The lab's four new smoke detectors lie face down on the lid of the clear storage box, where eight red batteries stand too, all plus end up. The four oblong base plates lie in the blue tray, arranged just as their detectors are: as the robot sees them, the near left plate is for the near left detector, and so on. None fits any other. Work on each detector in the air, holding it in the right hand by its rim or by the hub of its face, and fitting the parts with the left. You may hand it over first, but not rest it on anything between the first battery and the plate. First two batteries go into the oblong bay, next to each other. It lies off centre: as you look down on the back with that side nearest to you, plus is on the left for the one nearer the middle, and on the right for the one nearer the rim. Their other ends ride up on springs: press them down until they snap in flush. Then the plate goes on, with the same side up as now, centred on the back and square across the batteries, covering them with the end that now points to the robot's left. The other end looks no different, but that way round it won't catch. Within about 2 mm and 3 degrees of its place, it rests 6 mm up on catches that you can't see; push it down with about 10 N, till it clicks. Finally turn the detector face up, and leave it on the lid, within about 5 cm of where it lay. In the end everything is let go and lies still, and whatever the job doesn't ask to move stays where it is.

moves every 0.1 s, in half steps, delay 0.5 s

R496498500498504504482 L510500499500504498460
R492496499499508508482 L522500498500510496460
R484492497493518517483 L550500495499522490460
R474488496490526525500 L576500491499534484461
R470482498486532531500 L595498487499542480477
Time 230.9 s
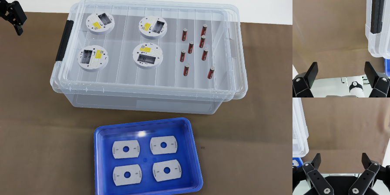C560 R614641378502600494600498492088e607588264 L398652392497599488598501480088e402587280

R468480502484536533500 L601498485500544478484
R476482508488528525500 L577498485501534482500
R474482508486528525500 L575498483501534482500
R470482506484530527500 L581496482503538480500
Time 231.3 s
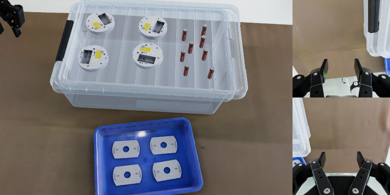C560 R613641377498600493599501488070e607588264 L401652392498599488597499474050e402587280

R474482506486524523500 L567496483503532484500
R474480506484526523500 L575496483503534482500
R470478504482528525500 L583496482505538480500
R474480504485522521500 L569496483505530484500
